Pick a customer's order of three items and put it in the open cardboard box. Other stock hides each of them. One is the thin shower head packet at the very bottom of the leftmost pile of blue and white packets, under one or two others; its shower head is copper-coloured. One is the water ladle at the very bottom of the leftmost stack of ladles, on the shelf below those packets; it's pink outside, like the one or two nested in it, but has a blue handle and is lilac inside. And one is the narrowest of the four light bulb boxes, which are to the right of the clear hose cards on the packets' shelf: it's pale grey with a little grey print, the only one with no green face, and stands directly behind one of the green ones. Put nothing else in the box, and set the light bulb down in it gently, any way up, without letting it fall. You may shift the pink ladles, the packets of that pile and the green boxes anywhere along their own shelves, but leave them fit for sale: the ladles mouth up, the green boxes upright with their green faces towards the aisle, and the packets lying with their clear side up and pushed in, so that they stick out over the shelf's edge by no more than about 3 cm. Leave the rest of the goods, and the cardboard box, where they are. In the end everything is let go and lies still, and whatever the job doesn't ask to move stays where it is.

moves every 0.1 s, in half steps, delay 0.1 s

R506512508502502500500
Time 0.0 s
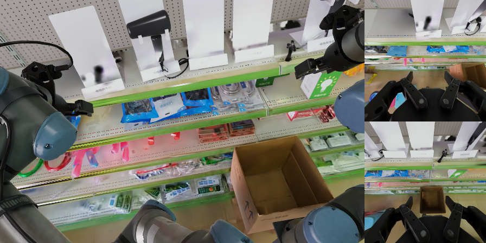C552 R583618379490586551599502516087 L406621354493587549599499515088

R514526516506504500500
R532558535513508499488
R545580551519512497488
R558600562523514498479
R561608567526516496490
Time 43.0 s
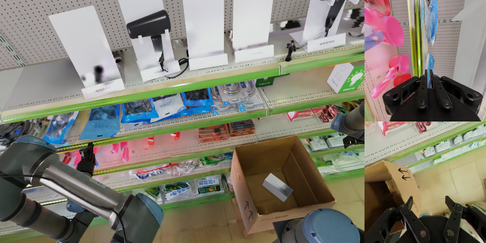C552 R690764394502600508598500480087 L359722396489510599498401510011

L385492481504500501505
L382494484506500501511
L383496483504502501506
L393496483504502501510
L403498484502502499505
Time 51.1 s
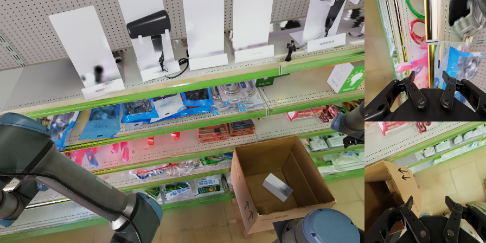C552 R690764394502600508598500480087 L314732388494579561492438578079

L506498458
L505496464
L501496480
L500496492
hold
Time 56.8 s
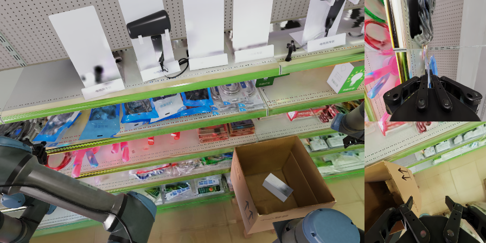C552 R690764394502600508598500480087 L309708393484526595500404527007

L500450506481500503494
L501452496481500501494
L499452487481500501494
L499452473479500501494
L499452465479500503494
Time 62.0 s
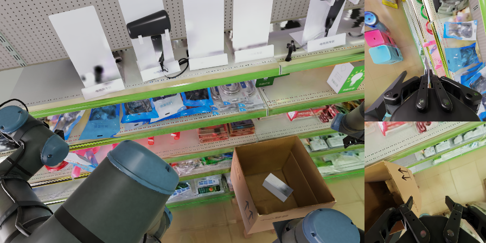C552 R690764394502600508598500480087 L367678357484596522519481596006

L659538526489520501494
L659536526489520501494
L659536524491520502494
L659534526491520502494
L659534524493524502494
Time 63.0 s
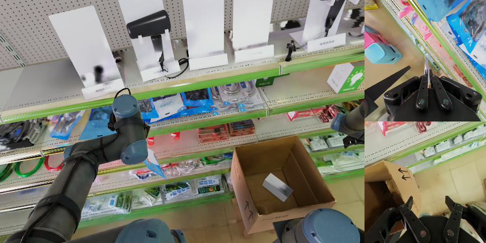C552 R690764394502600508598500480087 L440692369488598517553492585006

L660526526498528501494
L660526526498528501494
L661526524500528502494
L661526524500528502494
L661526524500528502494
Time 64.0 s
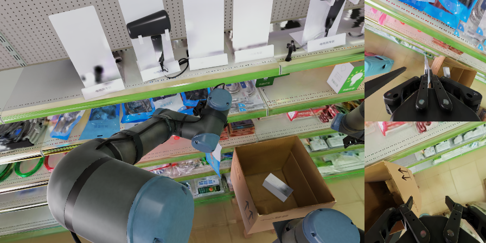C552 R690764394502600508598500480087 L514702382494598519584494553006

L659528524500528502494
L659528526498528501494
L659528524498530501494
L661530524498530501494
L649540521500526502494
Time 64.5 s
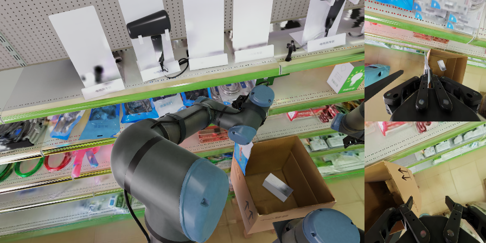C552 R690764394502600508598500480087 L551708388498598520594495533006

L639550521500524502494
L611572518500520502494
L593588515500518500494
L561616511498512500494
L548630508498508500494
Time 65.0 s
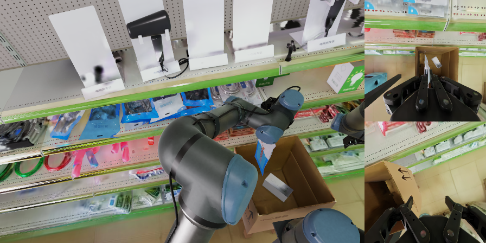C552 R690764394502600508598500480087 L578722392501598520599496516006

L521652505
L510662502500502498494
L500672502
L498672501
L498672501
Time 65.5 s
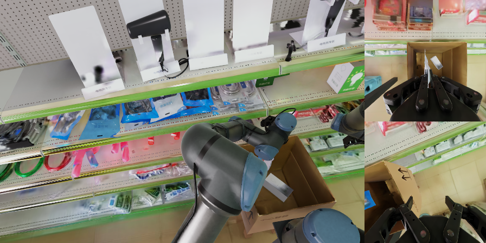C552 R690764394502600508598500480087 L583756393503598520599494514006

L498670501500500498494
L498672501
L497672503
L497670503499500498494
L498670501
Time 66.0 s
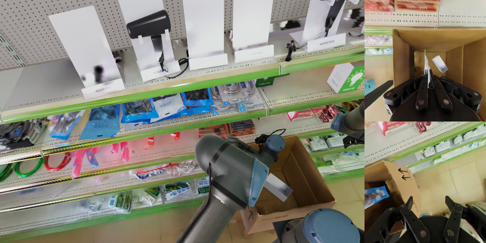C552 R690764394502600508598500480087 L583793394504598520599493514006

L496664501
L496656501500500498494
L492630500
L492606498501500496494
L490576498499500496494
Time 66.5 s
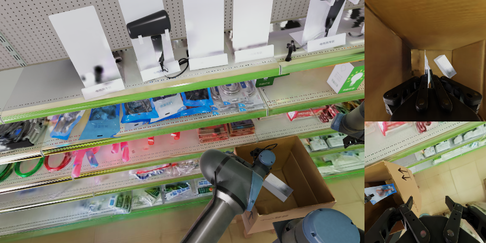C552 R690764394502600508598500480087 L583826395506598520599491514006

L489560495500500494494
L489544495500500494494
L491538496
L492524498
L494514499
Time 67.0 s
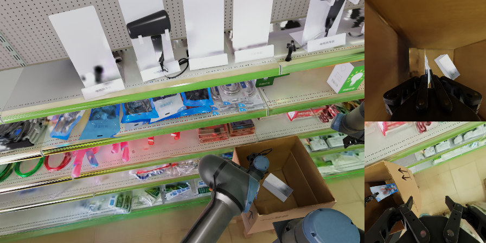C552 R690764394502600508598500480087 L582837395510597521598487514006

L497506497
L497506497
L497506497
L497506497
L497504497
L499502498
hold
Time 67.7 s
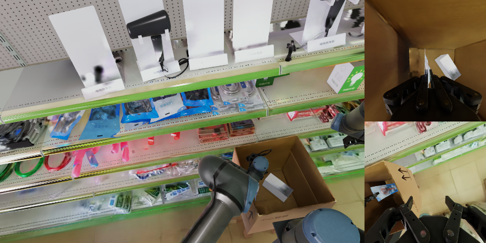C552 R690764394502600508598500480087 L581838395510597520598487514006

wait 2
L498500500500500498534
L498502500500500498534
L500500500500500500534
L502500500500500500522
L500500500500500500509
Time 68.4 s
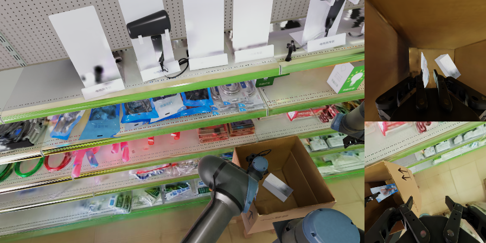C552 R690764394502600508598500480087 L581838395511597521598486514036

hold
hold
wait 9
L500484500499500504500
L502466499497500505500
L506426500495500511500
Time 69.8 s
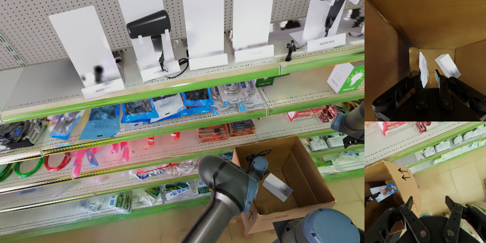C552 R690764394502600508598500480087 L581838394510598520598487514041

L514396502493500513500
L514374502494500515500
L512368501492500515500
L507358498496500509500
L505350495497500505500
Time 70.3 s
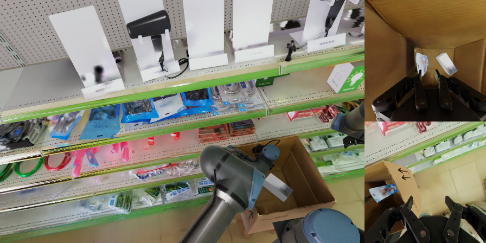C552 R690764394502600508598500480087 L582814394500599514599498514041

L502346492
L500342494
L480356491502500500500
L464368489504500501500
L433398487506500501500
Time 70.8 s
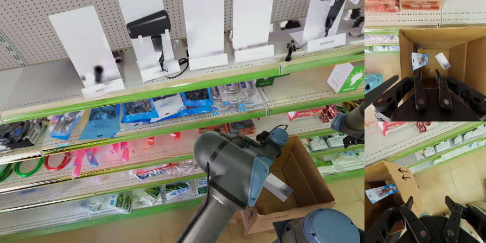C552 R690764394502600508598500480087 L580781392498599513599500514041

L415414487508500502500
L382444484508500500500
L364458482510500501500
L348472482510500501506
L344476479512500503506
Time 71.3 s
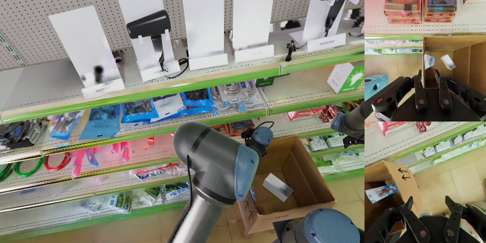C552 R690764394502600508598500480087 L556767387497598519599500514041

L342480480512500503508
L342480478512500501500
L342480480512500501500
L342480478510500501500
L342480478510500502500
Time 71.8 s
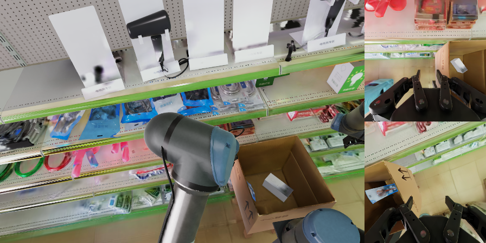C552 R690764394502600508598500480087 L520763382496596528599500514049

L342480478510500501500
L342480478512500501507
L342480480512500501507
L340480480512500503508
L341482478510500502500
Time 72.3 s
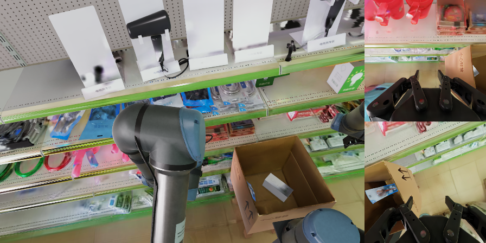C552 R690764394502600508598500480087 L483759377495593536599500515055

L341484478512500501500
L342488478512500501500
L340490480512500501500
L341492482512500503500
L339494484514500502505
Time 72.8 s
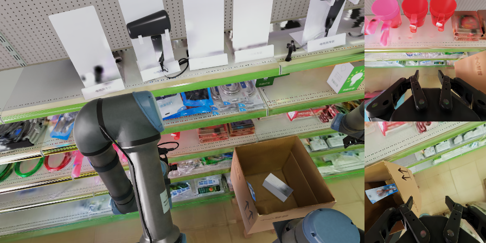C552 R690764394502600508598500480087 L447755373494589544599500515057

L340496486516500502505
L339498486518500503505
L340502488518500503500
L339504490520502503500
L338506494520502503500
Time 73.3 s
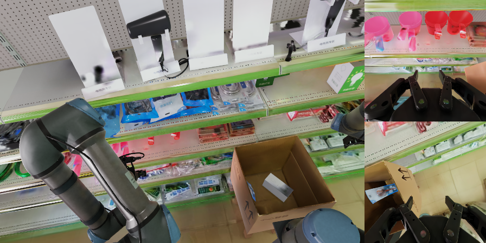C552 R690764394502600508598500480087 L410755369492583556599499515062

L338506496522502503500
L338508496522500503500
L338508494522502503500
L338508494522502503500
L338508496522502503500
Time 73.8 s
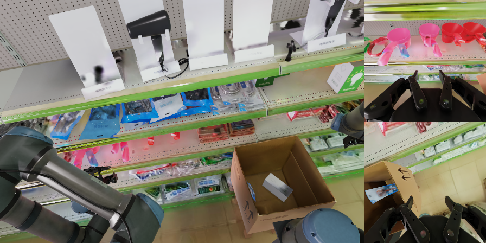C552 R690764394502600508598500480087 L373756368491572569599499513062

L336504497522502503500
L340506496522502503500
L342506495522502503500
L365506497518500503500
L386506496514500502500
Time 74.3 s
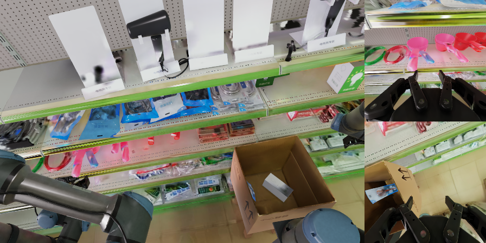C552 R690764394502600508598500480087 L337758367490558581599500512062

L426504498510500501500
L449504497508502502500
L482502499
L492502500
hold
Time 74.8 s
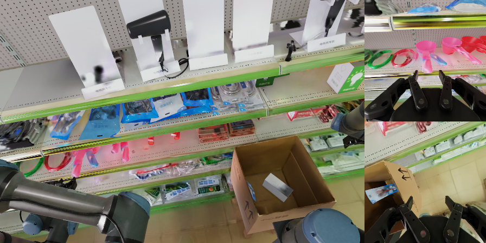C552 R690764394502600508598500480087 L323759367491553584599500511062

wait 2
L498508514502498499500
L497518528506498500500
L493532550512500501500
L493538560516500502500
L494540564516500502500
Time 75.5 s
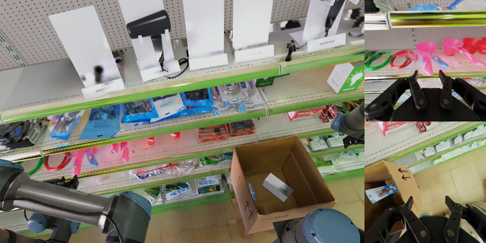C552 R690764394502600508598500480087 L322762373490548587599500512062

L495540561514500502500
L495534550508500500500
L495530544506500500500
L497526534
L496526532
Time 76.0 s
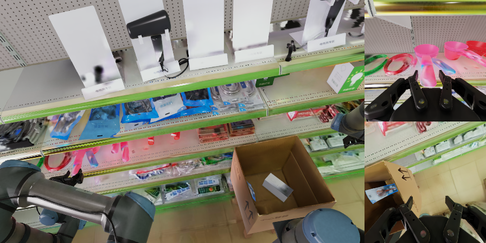C552 R690764394502600508598500480087 L321770385489541591599500512062

L498522524
L497518522
L499510512500500500460
L499504506500500500460
L500500500500500500460
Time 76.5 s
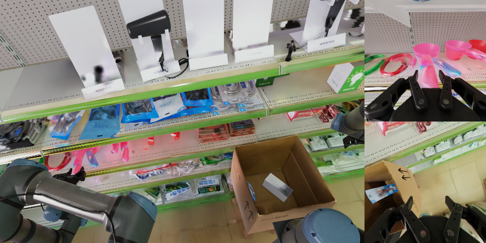C552 R690764394502600508598500480087 L320774390489540591599500512054

L500500500500500500460
L500500500500500500460
L500500500500500500460
L500500500500500500460
hold
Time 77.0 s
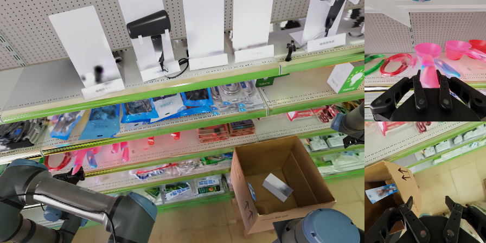C552 R690764394502600508598500480087 L320774390489540591599500512046

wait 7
L500486500
L500470500
L500442500
L498426501
L498416501
L498416501
L498416501
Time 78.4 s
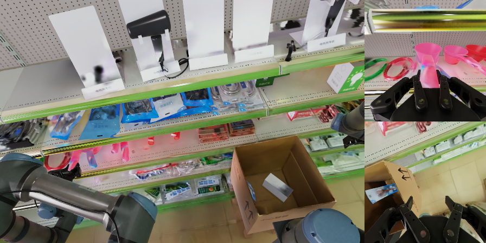C552 R690764394502600508598500480087 L320761390489540591599499512046

L498418501
L498436501
L498454500
L500478500
L500490500
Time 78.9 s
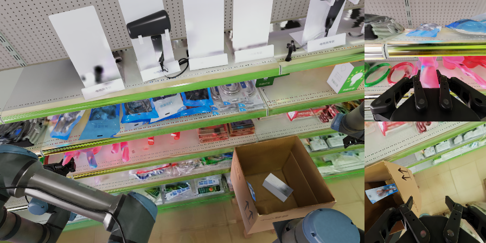C552 R690764394502600508598500480087 L320747390490541591599499512046

hold
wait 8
L513500505502498500490
L528502511
L566510523508496500490
L592518529512496501490
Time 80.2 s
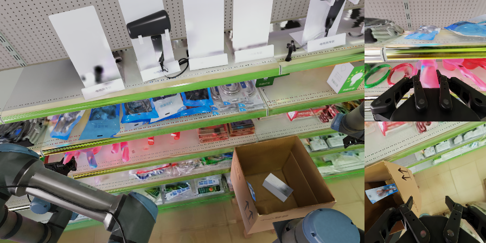C552 R690764394502600508598500480087 L323746391488539591599500513046

L610520536514494502490
L610518536512494501490
L612516539509492498490
L614514539507492498490
L613512541502492499490
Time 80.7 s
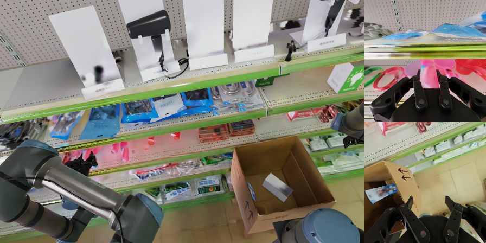C552 R690764394502600508598500480087 L347749399483530594598501518046

L612510539500494500490
L611508541498494500490
L611508541500494498490
L606512539499492498490
L600516536497494497490
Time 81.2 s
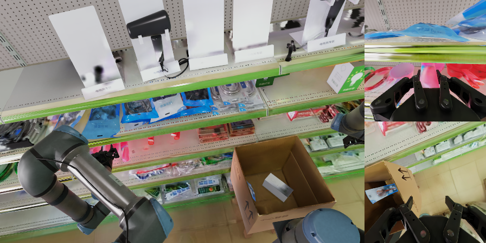C552 R690764394502600508598500480087 L372750409478529593597501523046

L567536527488496497490
L538554520483498496490
L510566511483498496490
L504562507485500494490
L501554502491500496490
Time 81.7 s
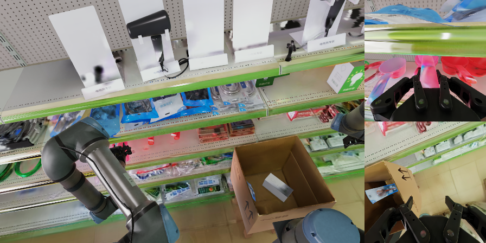C552 R690764394502600508598500480087 L383758415476538590597500525046

L502544500
L502536499
L500532498
L502520499
L502512499
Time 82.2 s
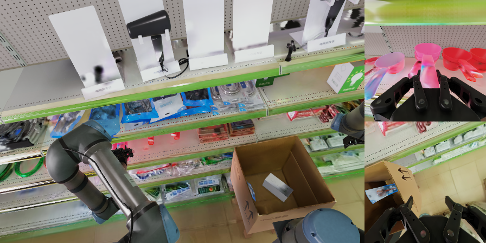C552 R690764394502600508598500480087 L383766415477541588597500525046

L502504499
L502504499
L502506499
L502506499
L502504499
L503504497
L503504497
L500504498
L500504498
L500504498
L500504498
L500504498500500500514
L502504499500500500514
L502504499500500500514
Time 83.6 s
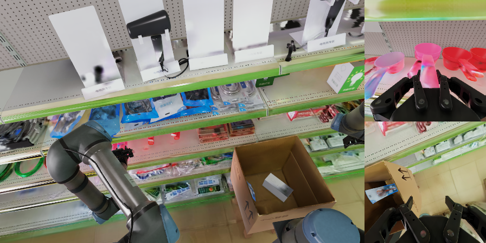C552 R690764394502600508598500480087 L383767415477541588597500525049

L502504499500500500509
L500504498
L500504498
L502504499
L502504499
L502504499
L500504498
L500504498
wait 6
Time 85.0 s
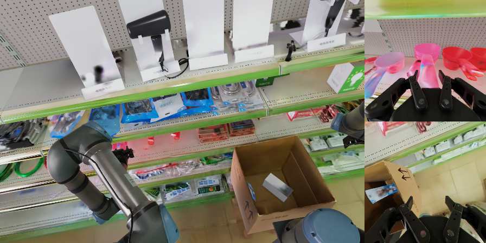C552 R690764394502600508598500480087 L383767415477540588597500525060

L506494485
L510488469
L517478442
L518470428
L503468422498498500500
L485472428496494499500
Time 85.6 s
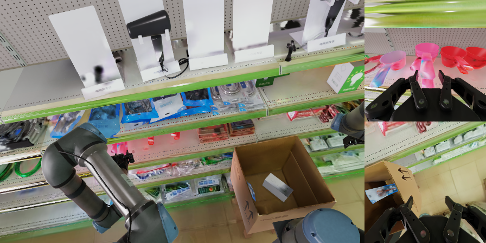C552 R690764394502600508598500480087 L386764404477541588597500525060

L438484443492486498500
L405494453490482498500
L377502463488480497500
L377506463489482495500
L385514475487488495505
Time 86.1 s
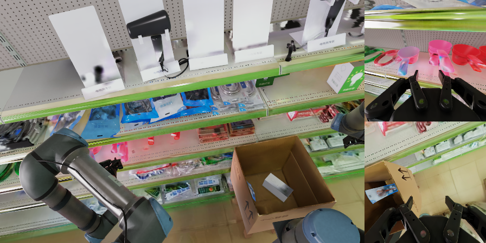C552 R690764394502600508598500480087 L369763392468548582593500536060

L389522482487494495505
L401530491486502497506
L407532493488506497500
L432524499490506498500
L452514500494504499500
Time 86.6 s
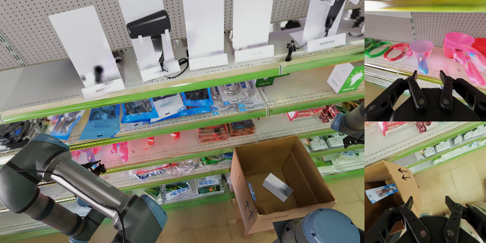C552 R690764394502600508598500480087 L346769388469557576592500538066

L481502501
L490498499
L500496502
L498496501
L500496502
L500496502
L500496502
L500496502
L500496502
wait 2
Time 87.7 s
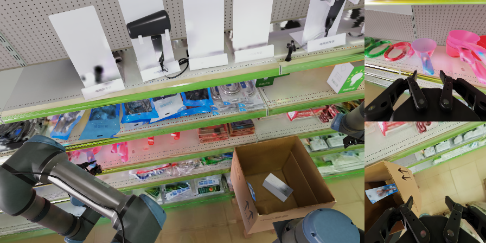C552 R690764394502600508598500480087 L342771388470559575593500537066

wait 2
L493508513500494500500
L487518526500488500500
L480534545500480500500
L481544551500478498500
L480542553500480498500
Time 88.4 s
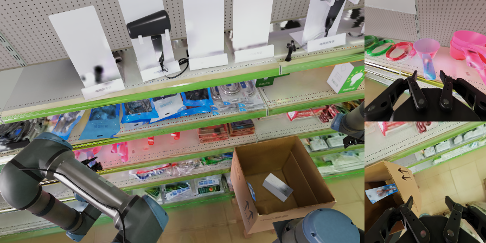C552 R690764394502600508598500480087 L339773394464558573589501545066

L480538546499482498500
L482532539498490500500
L483528533
L487522526
L488520522
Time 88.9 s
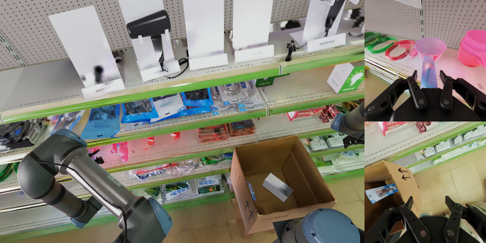C552 R690764394502600508598500480087 L334780404457559569585500553066

L493514511500500498460
L497510503500500498460
L502506499500500500460
L503506497498500500460
L503506497498500500460
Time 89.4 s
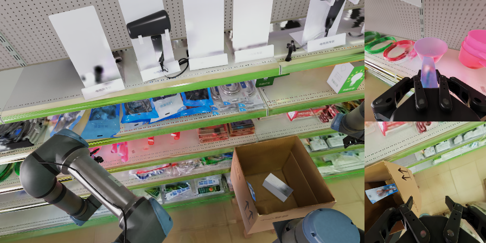C552 R690764394502600508598500480087 L333781406457558569585500553043

L502506499498500500460
L500502500500500500460
hold
hold
hold
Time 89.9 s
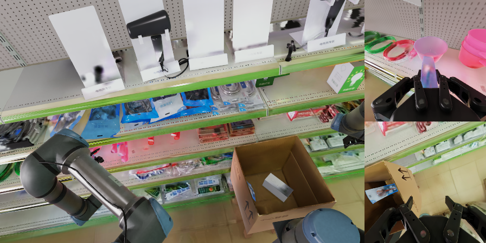C552 R690764394502600508598500480087 L333782406457559569585500553043

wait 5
L503490486
L509478473
L517464434500510500490
L518454405500518500490
L519454375500526500490
L521452369500528502490
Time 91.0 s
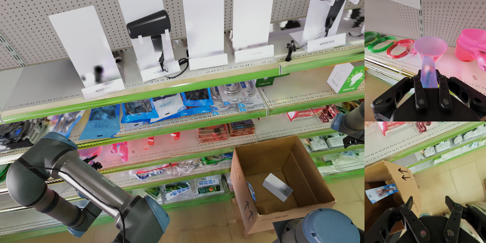C552 R690764394502600508598500480087 L337777393463560571588499547043

L523454361500530502490
L524452357500530502490
L525452354498530500490
L525452354498530500490
L520458371498528501490
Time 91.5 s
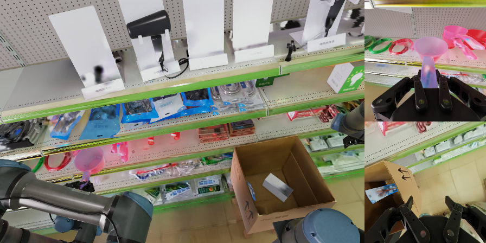C552 R690764394502600508598500480087 L343767360481560577597499525043

L518464389498524501490
L511474424498516501490
L508480451498510500490
L503492480
L500494492
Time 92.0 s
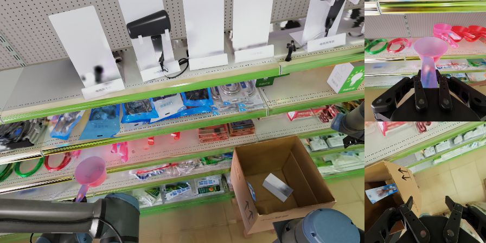C552 R690764394502600508598500480087 L346761340492562578599499511043

hold
hold
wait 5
L513496499500508502490
L524492496500516502490
L554482491498538501490
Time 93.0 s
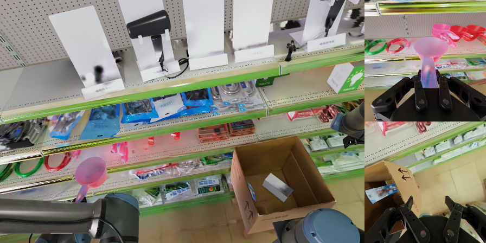C552 R690764394502600508598500480087 L347760340494562578600500507043

L576474486494554500490
L600466486493566502490
L612468491493568502490
L627472503495566505490
L637476514495564505490
